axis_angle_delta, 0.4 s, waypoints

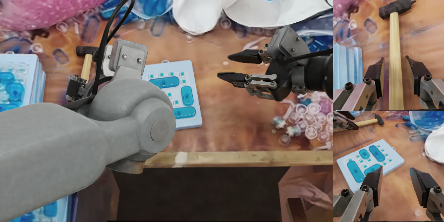R 677 -83 84, 40 74 -54, 88 -47 0, 39. L 673 165 21, 52 38 -76, -4 -88 -47, 27. Camera 302 9 708, 43 1 -90, 0 -100 -1

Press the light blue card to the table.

right position: 0.0 -0.1 0.0; rotation: 0.93 0.01 0.37 0.5; gripper: 4.0
left position: -3.6 -2.6 6.1; rotation: -0.89 0.23 -0.39 0.3; gripper: 4.5
